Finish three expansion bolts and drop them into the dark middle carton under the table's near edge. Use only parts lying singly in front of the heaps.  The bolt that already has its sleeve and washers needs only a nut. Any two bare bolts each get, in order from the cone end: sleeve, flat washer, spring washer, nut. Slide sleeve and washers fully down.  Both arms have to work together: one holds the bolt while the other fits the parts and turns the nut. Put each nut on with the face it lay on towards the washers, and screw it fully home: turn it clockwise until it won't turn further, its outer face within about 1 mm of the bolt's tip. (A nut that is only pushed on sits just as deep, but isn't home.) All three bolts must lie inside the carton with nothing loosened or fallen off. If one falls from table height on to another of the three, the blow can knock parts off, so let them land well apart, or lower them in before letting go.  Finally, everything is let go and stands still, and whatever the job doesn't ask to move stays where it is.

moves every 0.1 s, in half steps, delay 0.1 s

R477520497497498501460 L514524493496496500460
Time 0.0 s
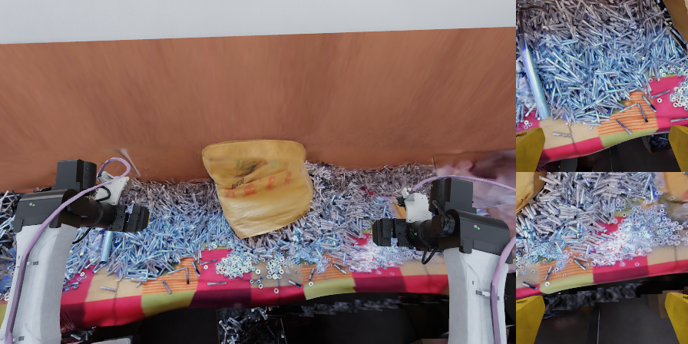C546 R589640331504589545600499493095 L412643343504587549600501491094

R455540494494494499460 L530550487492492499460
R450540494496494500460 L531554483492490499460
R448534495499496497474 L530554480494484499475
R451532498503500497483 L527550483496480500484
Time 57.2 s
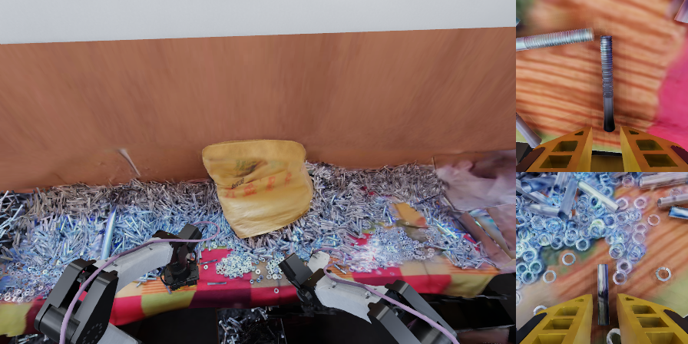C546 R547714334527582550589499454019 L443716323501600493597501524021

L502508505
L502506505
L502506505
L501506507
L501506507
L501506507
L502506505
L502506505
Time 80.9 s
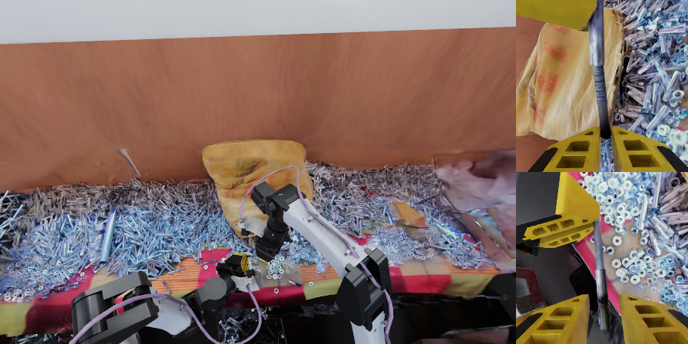C546 R505679335481597486541521589024 L492690340547518586535586463007

R521474492500510500500 L500502500497500497493
R534472482501518498500 L500500500495498491493
R556476465502534496500 L500500500489496480493
R569468462507546499500 L501500498485496470493
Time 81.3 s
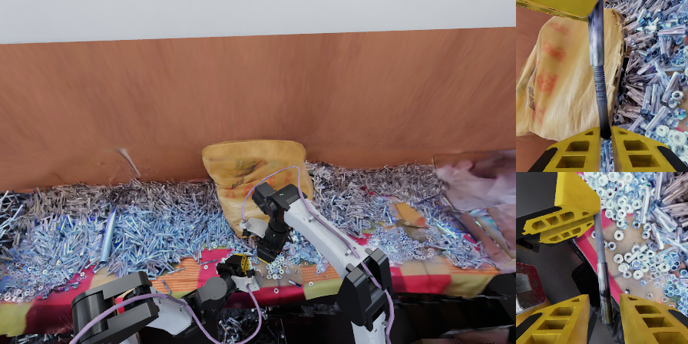C546 R507679333483597484546523586024 L492690340547518586536585462007

R551492467513552501500 L498500499481494464493
R527524479515554500500 L498500499481494459493
R505532493513542501500 L498502499486494468493
R491548505513542501500 L498502499485494470493
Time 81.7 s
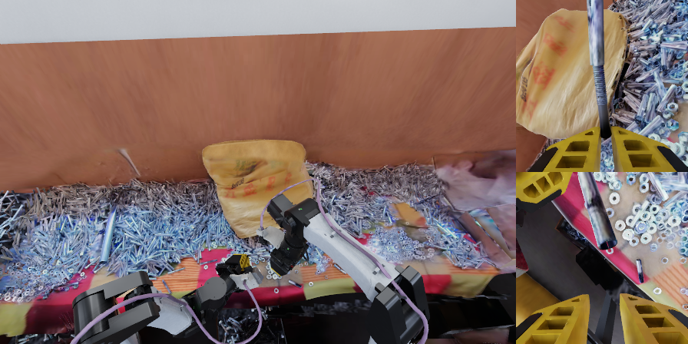C546 R517682325484598487565521573024 L492690340548517586550575457007

R482550506516542503500 L496502498485494470493
R487542501516536503500 L496500498486494472493
R487542501516538503500 L496498498486494472493
R488556493513542501500 L495486502489492465493
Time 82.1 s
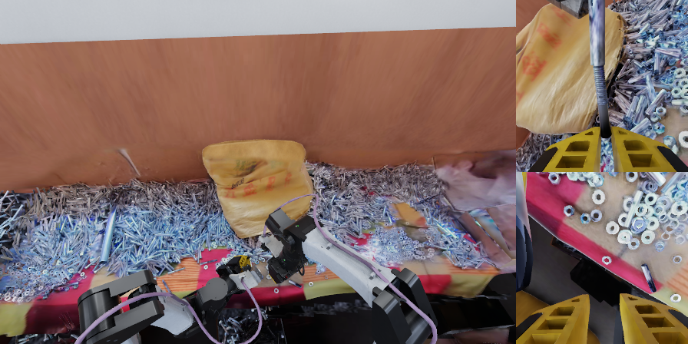C546 R516692325483598494578517560024 L493693339549519585557567452008

R495556487507536499500 L495480502491492466493
R500560480502538494500 L496468505493490460493
R504558480501538494500 L496452509498488454493
R508556475499536491500 L499442513501488452493
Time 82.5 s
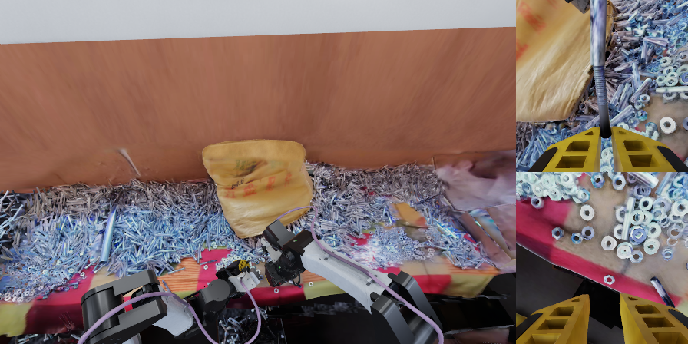C546 R514699326481598504588515545024 L492699338549527583558561446008

R512554472496534489500 L503434514503488451493
R512548472493532491500 L504422517508488451493
R508542471492526492500 L506420518511488455493
R504532486498524495500 L499440513507490468493
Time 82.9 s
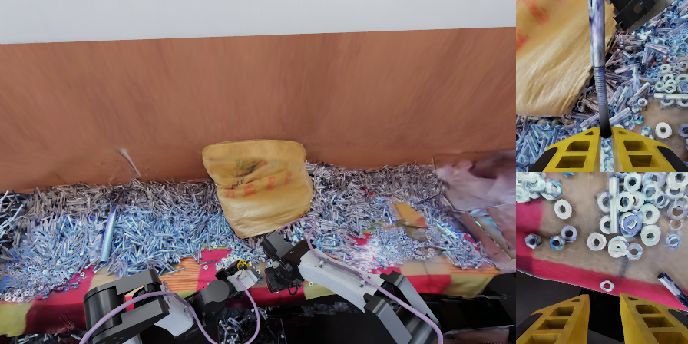C546 R515707323486599505595512529024 L492696338550523584566552446008

R498514504504520500500 L492464508503492482493
R495510511507518499500 L491476507501494487493
R498514510507518499500 L491480507502494490493
R499518508507518499500 L491484505501494492493
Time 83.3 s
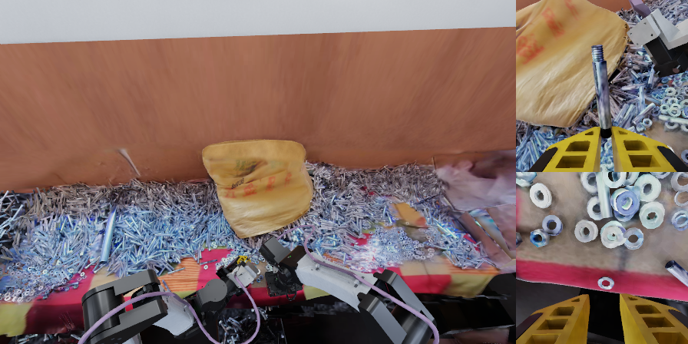C546 R516711321487599504598512519024 L493692339550517585572546448008

R501518507507516499500 L491492505501494494493
R499510508507512499500 L493498501
R498504510507508499500 L496502500
R498500510507504499500 L496504498
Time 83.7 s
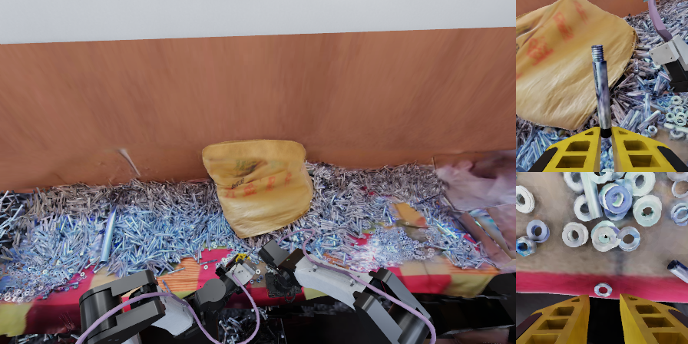C546 R516713321488599505599511512024 L492690339548514586575544451008

R499498508507502499500 L498506499
R499498506507500499500 L498506499
R499498506505500498500 L499506497
R500498504 L499506497
